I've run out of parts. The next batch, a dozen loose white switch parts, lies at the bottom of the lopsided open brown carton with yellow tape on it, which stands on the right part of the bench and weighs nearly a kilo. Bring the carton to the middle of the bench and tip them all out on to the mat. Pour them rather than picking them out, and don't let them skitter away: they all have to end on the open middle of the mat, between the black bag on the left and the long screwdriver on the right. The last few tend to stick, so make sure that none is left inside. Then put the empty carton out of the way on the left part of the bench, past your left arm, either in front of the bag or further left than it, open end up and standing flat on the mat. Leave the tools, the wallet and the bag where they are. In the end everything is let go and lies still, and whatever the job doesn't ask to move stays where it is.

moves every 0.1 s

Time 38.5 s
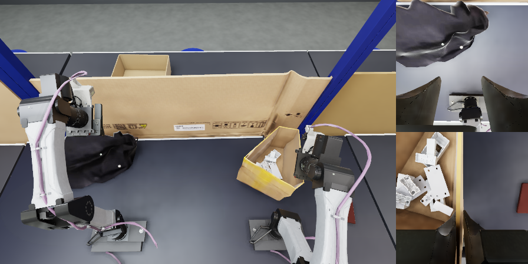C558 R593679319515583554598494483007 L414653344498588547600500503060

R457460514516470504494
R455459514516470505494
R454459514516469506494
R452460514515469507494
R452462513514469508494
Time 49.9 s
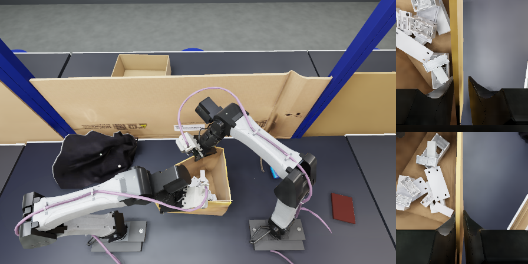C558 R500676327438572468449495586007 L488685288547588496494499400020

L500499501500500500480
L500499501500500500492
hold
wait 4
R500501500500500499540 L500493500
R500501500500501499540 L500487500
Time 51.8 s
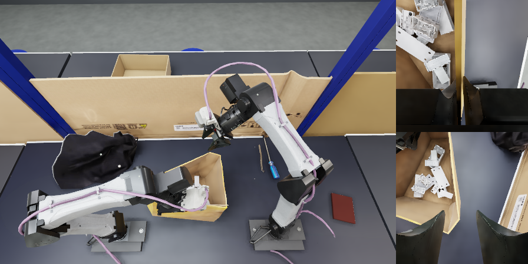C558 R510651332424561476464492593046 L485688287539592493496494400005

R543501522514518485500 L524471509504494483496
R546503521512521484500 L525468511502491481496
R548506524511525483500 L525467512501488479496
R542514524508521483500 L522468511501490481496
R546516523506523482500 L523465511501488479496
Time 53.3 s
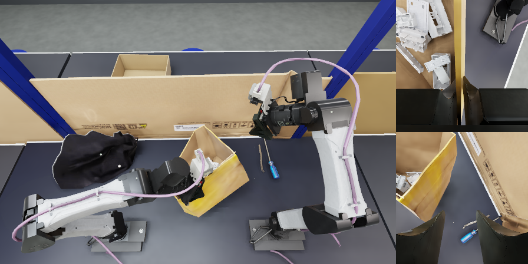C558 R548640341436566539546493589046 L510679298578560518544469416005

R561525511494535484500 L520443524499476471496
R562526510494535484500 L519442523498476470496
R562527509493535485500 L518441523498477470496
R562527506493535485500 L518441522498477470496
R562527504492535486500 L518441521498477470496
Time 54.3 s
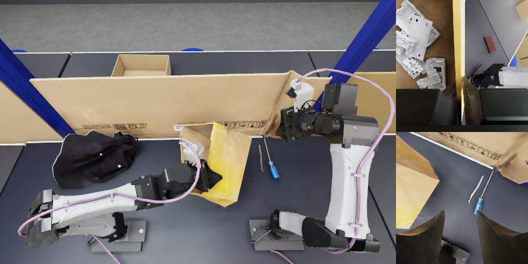C558 R572644341466571561590506543047 L524670311580531551558435450005

R552526496491528486500 L512445520494477469496
R547525496491524486500 L511444519494477468496
R544524496492521485500 L510444519493477467496
R539522497493517485500 L509447518493477467496
R535521497493513484500 L507450516491478467496
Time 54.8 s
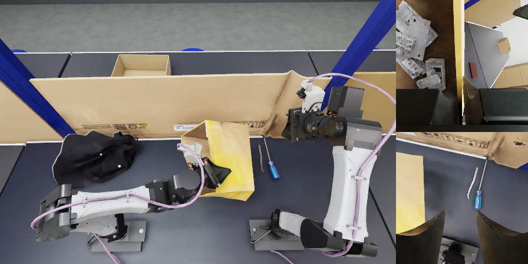C558 R579646340476573564596510525047 L530667316572520567550419470005

R533520498493511484500 L506452514491478467496
R533520498493511484500 L506453513490478466496
R533520499494510484500 L505452511490478464496
R533520498494510483500 L504452510490478463496
R533520498493510483500 L502449508490479461496
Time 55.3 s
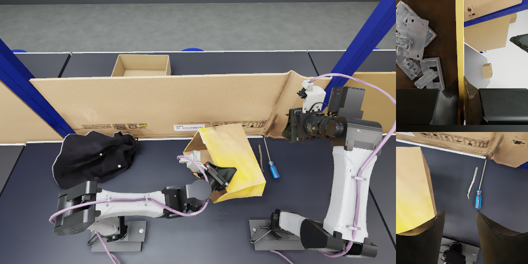C558 R579646340477573564597510524047 L536670318558514580534406491005

R532520498493510484500 L500447507489480460496
R532519499494509484500 L496445508490482458496
R532519499494509484500 L494442509490484457496
R532520498493509484500 L490441509491487457496
R531519499493509484500 L487446509492490460496
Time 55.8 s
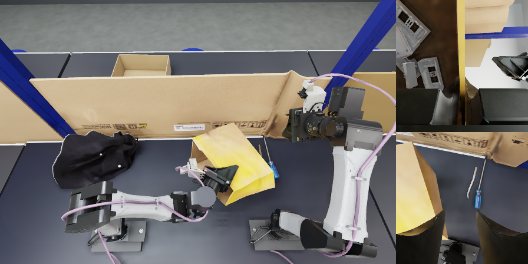C558 R579646340477573564597510523047 L536668320548506587506400504005

R531519499494509484500 L487451507494492465496
R531519499494509484500 L487458506495494470496
R531519498493509484500 L489463505496495475496
R531519498493509484500 L491463503497497478496
R531519499494509484500 L493460502498497480496
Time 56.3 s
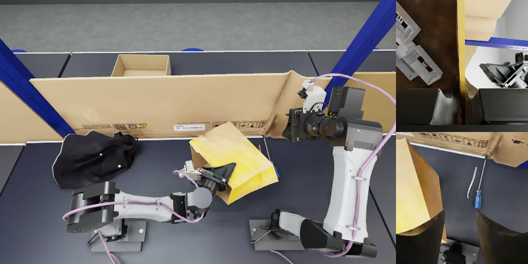C558 R579646340477573564597510523047 L534667321546503589493401507005

R531519499494509484500 L494458501499498480496
R531519499493509484500 L495457501499498480496
R531519498493509484500 L495458502499498481496
R531519499494509484500 L495459501499498481496
R531519499494509484500 L495459501499498481496
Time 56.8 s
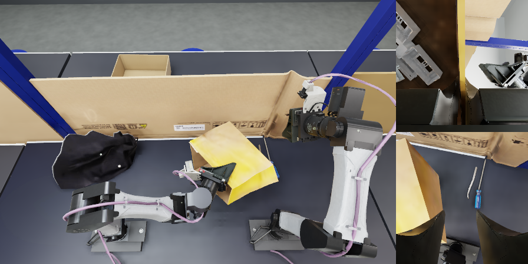C558 R579646340477573564597510523047 L534667321546503589492401507005

R531519498493509484500 L495458501499498481496
R531520499493509484500 L495459501499498481496
R531519499494509484500 L495459501499498481496
R531519499494509484500 L495459501499498481496
R531519499493509484500 L495459501499498481496
R531519498493509484500 L495459501499498481496
R531519499494509484500 L495462501499498483496
R531519499494509484500 L496468501499498487496
R531519499494509484500 L497471500500499490496
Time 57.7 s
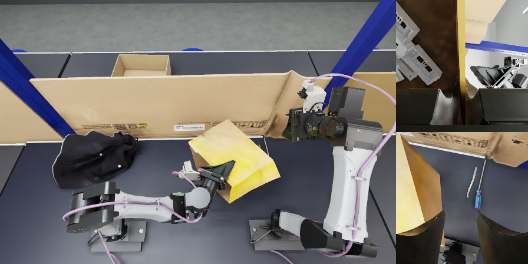C558 R579646340477573564597510523047 L533664322544500590483402508005

R531520498493509484500 L498471500500500491496
R531519498493509484500 L499472499500500491496
R530517498494509484500 L500471499500501491496
R529516499494508485500 L500471499500501492496
R528516498494508485500 L500471499501501492496
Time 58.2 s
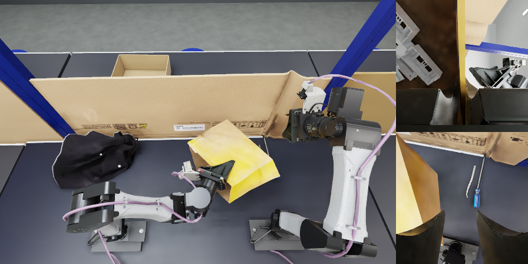C558 R580647340478574564597509522047 L533664322543500590483402508005

R528515499495508485500 L500470499501501491496
R528515499495508485500 L500469499501501491496
R528515499495508485500 L500469498501501491496
R528515498495508485500 L500470498501501491496
R528515498495508485500 L500470499501501491496
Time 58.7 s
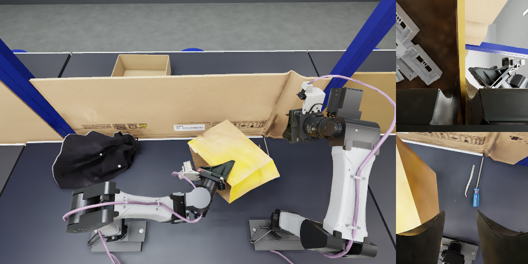C558 R581648340479575563597508522047 L533664322543501590483402508005

R526512498495508486500 L500470499501501491496
R525509498496507486500 L500470499501501491496
R525509498496507487500 L500470499501501491496
R525509498496507487500 L500470499501501491496
R524509499496507487500 L500471499501501492496
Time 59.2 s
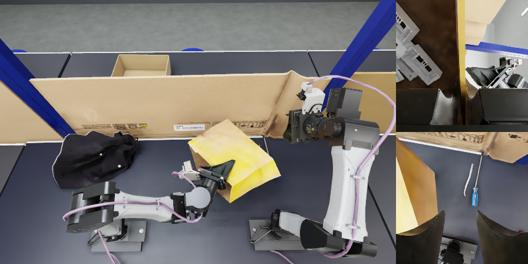C558 R581648340480575563597508521047 L533662322543499590481402508005

R524509499496507487500 L499474498501501493496
R524509498496507487500 L498481499500501495496
R524509498496507487500 L499489499500501497496
R524509498496507487500 L500494499
R524509499496507487500 L501496499
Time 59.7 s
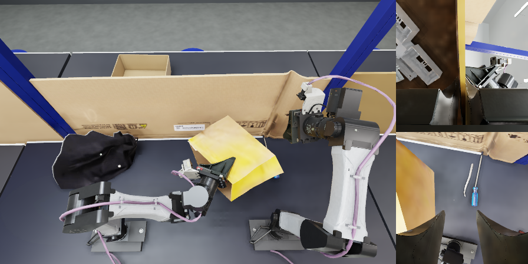C558 R581648340481575563597507521047 L532657322543497590477403508005

R524509499496507487500 L501496499
R524509498496507487500 L501496499
R525509499496507488500 L501496499
R525509498496507488500 L501496499
R523509498496507487500 L501496498
R523509499496507488500 L499494500499501495496
R523509499496507488500 L496493501499501491496
R524509498496507488500 L493492502498501487496
R523509498496507488500 L489495503497501484496
R523509498496507488500 L486505505496501486496
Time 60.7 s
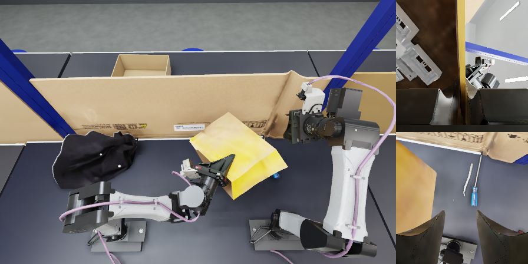C558 R581648340481575563597507521047 L531652322542491590463408508005

R523509499496507488500 L482513506496502487496
R523509499496507488500 L480521506496502490496
R523509498496507488500 L481523505497503491496
R523509498496507488500 L481521503497504491496
R523509499496507488500 L481520502498505491496
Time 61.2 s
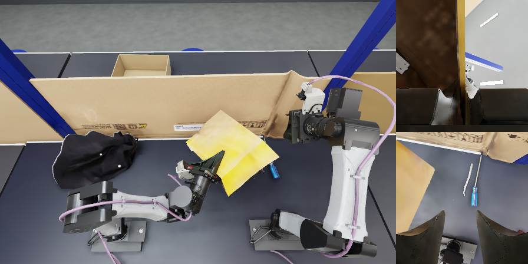C558 R581648340481575563597507521047 L523651325537484591442419510005

R523509498496507488500 L483520500498506493496
R523509498496507488500 L484520498499507495496
R523509498496507488500 L487517495500508495496
R523509499496507488500 L488515494501509495496
R523509499496507488500 L491513493501509497496
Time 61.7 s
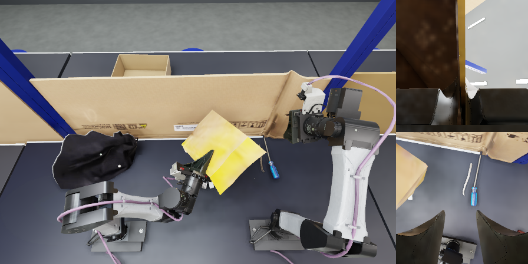C558 R582649340481576563598507521047 L515652326534480592432428510005

R522508498496506488500 L492514492502510498496
R521508499496506489500 L493514491502510499496
R521508499497506489500 L495514491502510500496
R520508499496506489500 L496512490502510501496
R520508498496506489500 L495510490503510500496
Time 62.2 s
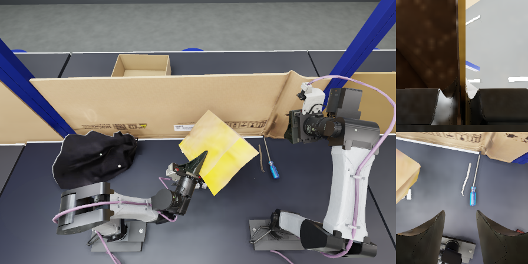C558 R582649340482576563598506521047 L510651325535477591427432511005

R520508499497506489500 L494506489503510499496
R521508499497507490500 L493505489503510499496
R521508498496507490500 L493505488504511499496
R520507498497506490500 L494506488504511499496
R520507499497506490500 L495507488504511500496
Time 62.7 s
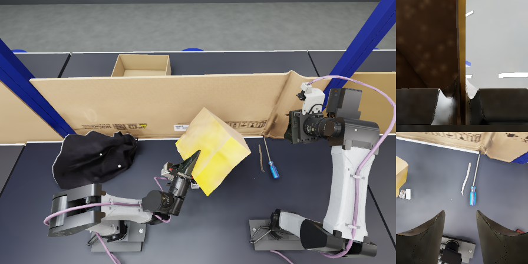C558 R582649340482576563598506521047 L505647323535472590423437510005

R520507499497506490500 L496508488504511501496
R520507499497506490500 L495508488504511501496
R520507499497506490500 L495508488504510501496
R520507499497506490500 L493506487504510500496
R518507499497506490500 L491505486504510500496
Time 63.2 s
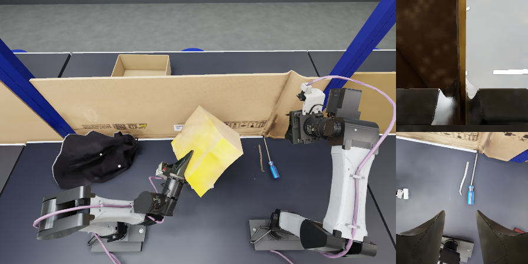C558 R583649340484577562598504520047 L499644322535469588421440510005

R516505499497506492500 L488503485505511499496
R513503499498505493500 L487502485506511498496
R511503499498504495500 L486503484506511498496
R509502499499504495500 L486505482506512499496
R508502500499503495500 L481508480507512499496
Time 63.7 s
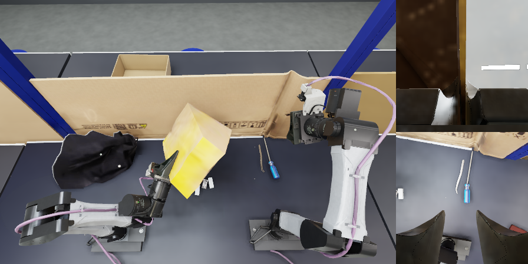C558 R585650340488578562598501518047 L487638318533462587415448509005

R508502499498503496500 L478511478508512499496
R509502499499504496500 L477517477508513500496
R508502499499503496500 L477519476509513500496
R508502499499503496500 L480511476510513498496
R508502499499503496500 L487503477511513497496
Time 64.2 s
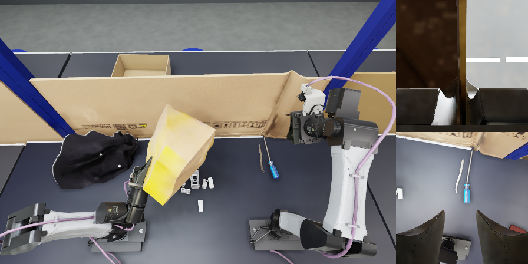C558 R585650340488578562598501518047 L471637313530454584410458509005

R508501499499503496500 L494499478511512497496
R508501499499503496500 L500499478512512499496
R508501499499503496500 L507503480511512503496
R508501500499503496500 L509505481511511504496
R508501500499503496500 L515509483510511507496
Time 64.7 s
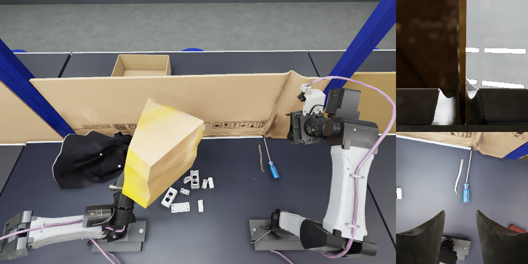C558 R585650340489578562598500518047 L458629309521442579403476508005

R507501500499503496500 L523513485509510510496
R506501500499503497500 L529517487508510513496
R506501500499503497500 L532519488508509514496
R505501500499503497500 L534520489508509514496
R505501500499502497500 L534520489507509514496
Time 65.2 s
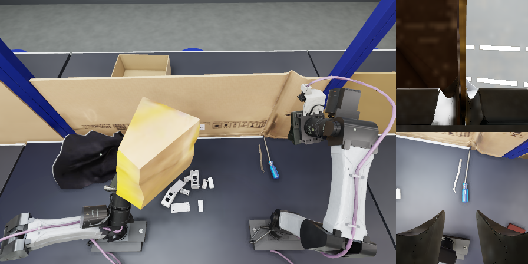C558 R586651340490578561598499517047 L455627308520440577403479508005

R505501500499503498500 L533519489507509514496
R505501500499503498500 L534520490507509515496
R505501500499502498500 L534520490507509515496
R505501500499502498500 L535520490507509515496
R504501500499502498500 L534520489507509514496
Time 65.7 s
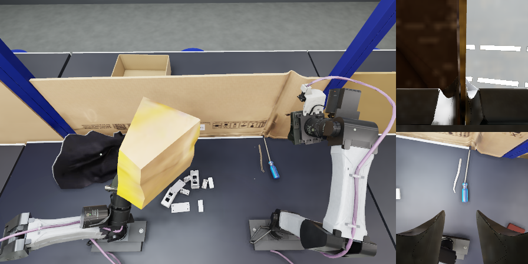C558 R586651340490578561598499517047 L456627308520440577403478508005

R504501500499502498500 L533519489507509514496
R504501500499502498500 L532519489507509514496
R504501500499502498500 L533519489507509514496
R504501500499502498500 L534520490507509515496
R504501500 L533520490507509514496
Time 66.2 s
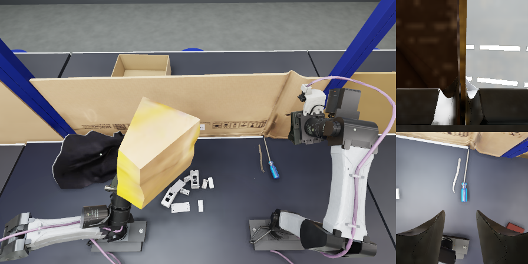C558 R586651340491578561599498517047 L456627308520440577403478508005

R503500500 L533520489507509514496
R502500500 L533520490507509514496
L532519489507509514496
L532519489507509514496
L533520490507509514496
L534520490507509514496
L534520490507509514496
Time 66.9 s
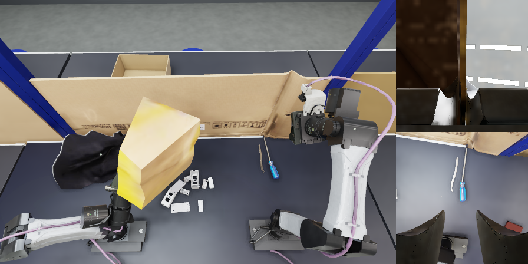C558 R587651340493579561599497516047 L456627308520440577403478508005

L533522491506508517496
L534525492506507520496
L538531496505505525496
L535532497505504525496
L538540500503504529496
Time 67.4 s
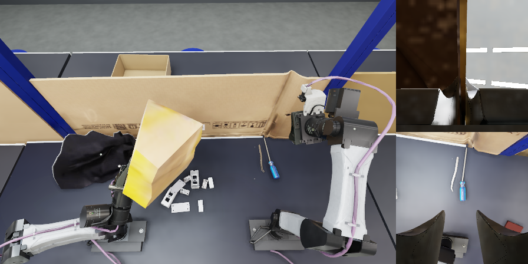C558 R587651340493579561599497516047 L458631309526445579406466507005

L542546503502504532496
L541543506500503533496
L538536509499502531496
L533523510498501530496
L524505511498500527496
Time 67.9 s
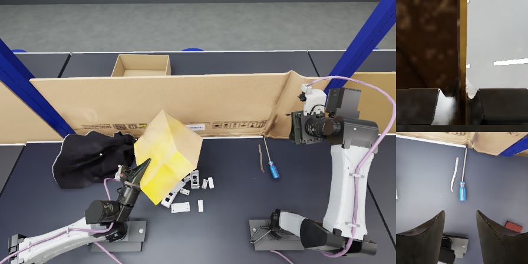C558 R587651340493579561599497516047 L468646316540468586430429506005

L513487510498499524496
L505475510498498520496
L499472510497497519496
L498475511495497520496
L497481512493496522496
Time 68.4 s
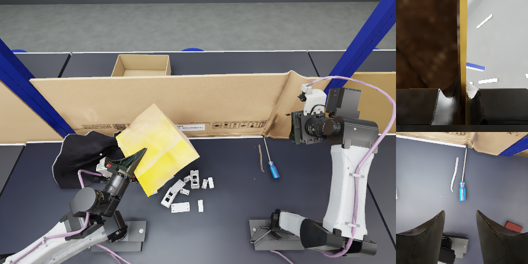C558 R587651340493579561599497516047 L463637321537487592451413507005

L498488514491496524496
L497492514489497524496
L495493514488496523496
L493493513488496522496
L492495513487496522496
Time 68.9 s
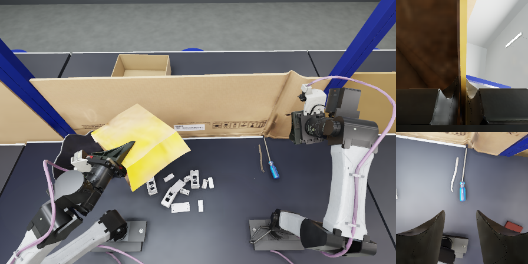C558 R587651340493579561599497516047 L455631323528513595476405520005

L489499514486496522496
L487503515485495523496
L486507515484496523496
L486510516483496524496
L484513516482497524496
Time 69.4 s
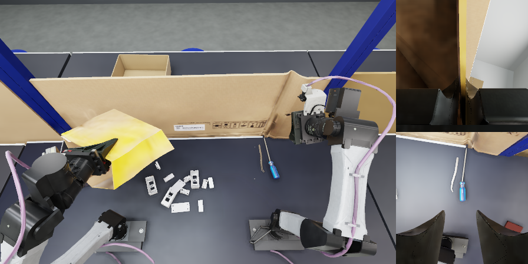C558 R587651340493579561599497516047 L443628322510535593494407536005

L482516517481497524496
L478520517479497524496
L475523517478497524496
L471527516476498524496
L468530515474499523496
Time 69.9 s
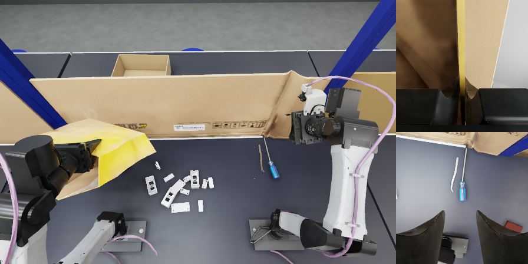C558 R587651340493579561599497516047 L430628321489554583507417555005

L465534513473500521496
L463536511472500520496
L473533511476503515496
L472535508475504513496
L466537505474503511496
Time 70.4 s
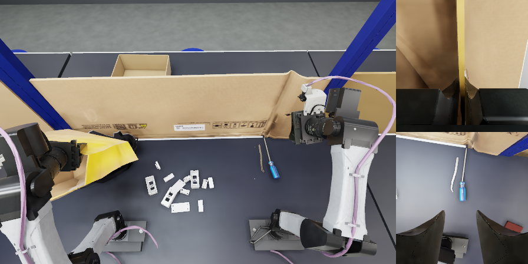C558 R587651340493579561599497516047 L418633321472566570514431571005

L466538503473502510496
L463540500472502510496
L461541497471503508496
L457542494471502507496
L456544490470502505496
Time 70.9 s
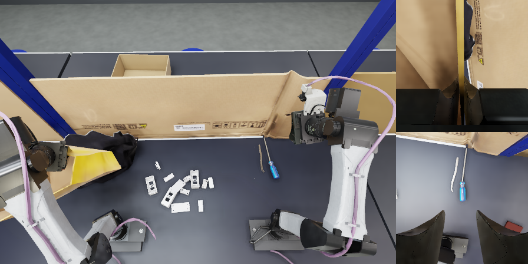C558 R587651340493579561599497516047 L405639319461574554513446583005

L457544487470503503496
L457547485469503501496
L467545488472505499496
L466546485472505497496
L462546481472503497496
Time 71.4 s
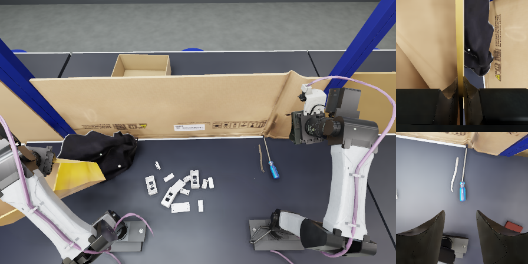C558 R587651340493579561599497516047 L391643313452579539510461591005

L456549477471502496496
L464547481473503495496
L465548478473504494496
L463548476475503493496
L458550472474502493496
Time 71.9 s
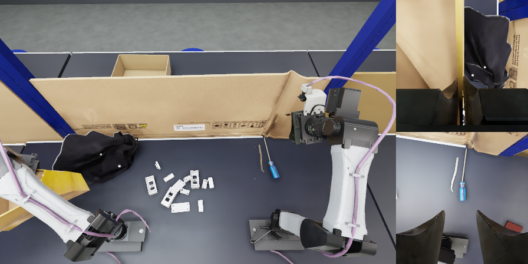C558 R587651340493579561599497516047 L378648306447580526505472596005

L467549476475504492496
L469552477476505491496
L466554477477504492496
L461558475477503492496
L471555477478504490496
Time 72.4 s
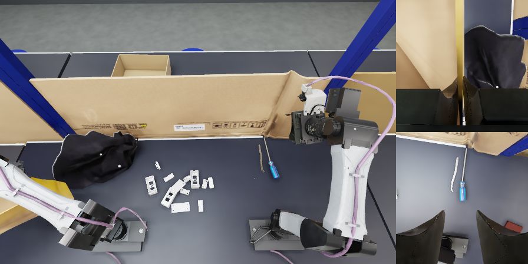C558 R587651340493579561599497516047 L364655302443580519504480598005

L474560478478505489497
L474563480479505491497
L469567481480505492497
L479563480480504490497
L485568479480504489497
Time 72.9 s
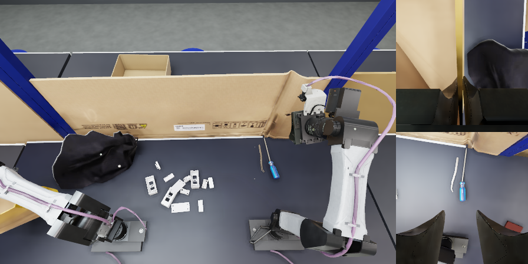C558 R587651340493579561599497516047 L353665301441579515505485599005

L487571481481504490497
L486572482481504491497
L493564481481504489497
L499562479482503488497
L501560479483503489497
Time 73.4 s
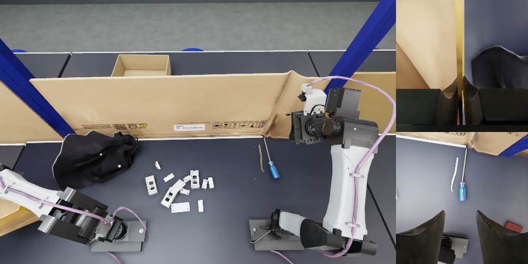C558 R587651340493579561599497516047 L348676302440579514506487599005

L501558480483503490497
L504557480483503490497
L505554479483503489497
L507551479483503489497
L507549479483503490497
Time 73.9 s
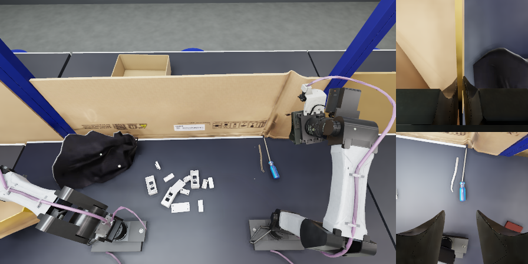C558 R587651340493579561599497516047 L346682302440578514507487599005

L507549479483503490497
L508549479483503490497
L509549478483503490497
L509546478484503490497
L509543478484503489497
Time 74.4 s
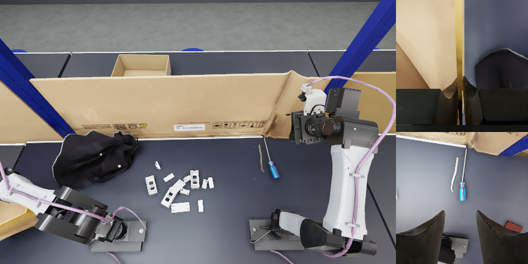C558 R587651340493579561599497516047 L346686302440579514507488599005

L509540479484502490497
L508539479484503490497
L508539480484503490497
L508539480484503490497
L508539480484503490497
L508539480484503490497
L508539480484503490497
L508534481486502491497
L506522485489502494497
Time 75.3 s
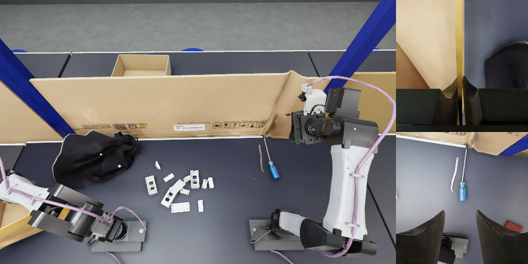C558 R587651340493579561599497516047 L348694299446584508508495600005

L503508489493501498497
L501502492495501500497
L501502493496501500497
L501502494496501500497
L501502494496501500497
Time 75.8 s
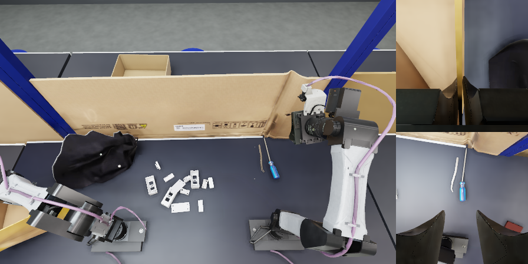C558 R587651340493579561599497516047 L348695298447585507509497600005

L501502494496500500497
L501502494496500500497
L501502494496500500497
L501502494496500500497
L501505494496501500497
L501507495497501500497
L502510496
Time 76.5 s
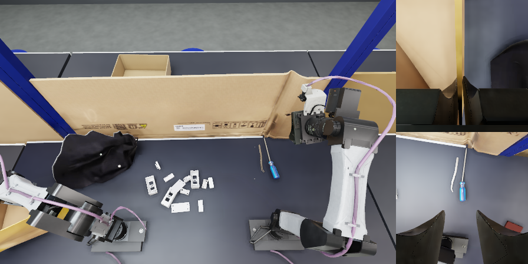C558 R587651340493579561599497516047 L348696297447584506509499600005

L502511496
L502509496
L502509496
L501509496
L501510497
